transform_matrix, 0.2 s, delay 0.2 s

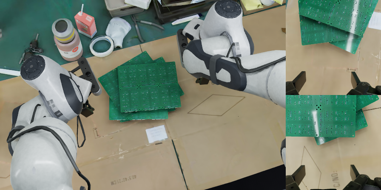R 531 -213 152, 1 10 -100, 99 -16 0, 88. L 531 174 151, 5 -25 -97, -98 -17 0, 88. Camera 81 108 1266, 35 -10 -93, -28 -96 0
right matrix: 0.155 0.988 0.011 0.531 0.983 -0.155 0.097 -0.213 0.097 -0.005 -0.995 0.152; gripper: 0.088
left matrix: 0.167 -0.985 0.046 0.531 -0.952 -0.173 -0.251 0.174 0.256 -0.002 -0.967 0.151; gripper: 0.088

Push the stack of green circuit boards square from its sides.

right matrix: -0.005 1.000 -0.002 0.548 0.998 0.005 0.070 -0.203 0.070 -0.002 -0.998 0.124
left matrix: 0.003 -1.000 -0.004 0.548 -0.972 -0.002 -0.236 0.162 0.236 0.004 -0.972 0.121
